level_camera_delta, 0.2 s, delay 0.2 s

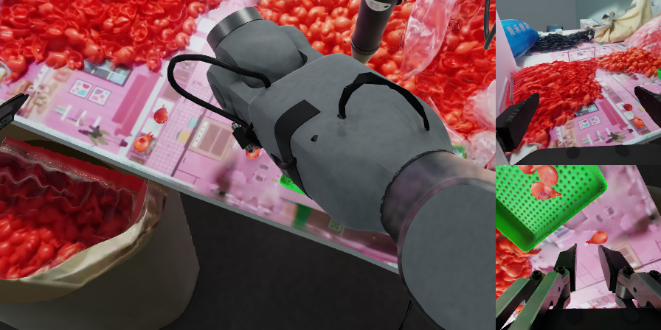R 27 890 383, 1 98 21, -85 12 -51, 27. L -308 780 426, 62 26 74, 77 -3 -64, 100. Camera 959, 0 93 36, 100 0 0

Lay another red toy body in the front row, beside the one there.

R538500492493468486499
